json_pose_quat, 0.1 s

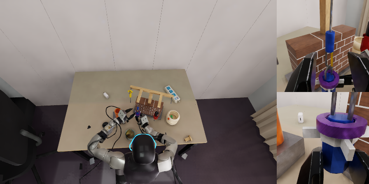R 376 33 93, 80 60 -9, 60 -80 -1, 30. L 346 67 218, 62 -78 0, -78 -62 0, 40. Camera -128 33 1189, 56 0 -83, 4 -100 3
{"right": {"position": [0.376, 0.033, 0.093], "rotation": [0.217, -0.700, -0.230, -0.641], "gripper": 0.030}, "left": {"position": [0.346, 0.067, 0.218], "rotation": [0.307, 0.637, -0.306, 0.637], "gripper": 0.040}}

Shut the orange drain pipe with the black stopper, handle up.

{"right": {"rotation": [0.217, -0.700, -0.230, -0.640], "gripper": 0.050}, "left": {"rotation": [0.308, 0.637, -0.306, 0.637]}}
